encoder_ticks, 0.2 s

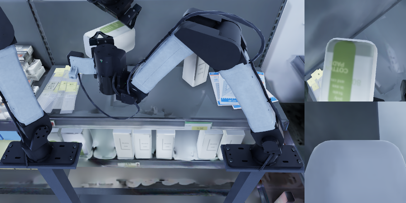R joints 75 126 72 58 57 -90, 278 164 194, 95 30 3, -1 -7 100, 88. L joints -42 92 100 -71 -18 1, 310 102 283, 53 -7 -85, -54 -79 -27, 98. Camera -353 -9 581, 71 1 -70, 2 -100 0
2896,3481,2864,2705,2696,1028,88,1574,3093,3190,1240,1849,2059,98

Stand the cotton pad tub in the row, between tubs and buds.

2896,3481,2864,2705,2696,1026,67,1581,3099,3173,1261,1859,2073,98
